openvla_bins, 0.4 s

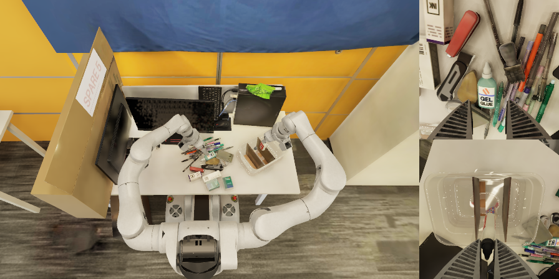R 317 7 1411, -15 23 96, -86 45 -24, 19. L -27 70 1557, 37 44 82, -47 -67 57, 54. Camera 1473, 1 -49 -87

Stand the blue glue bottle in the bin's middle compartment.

128 148 161 129 129 128 32 134 136 135 148 116 134 115
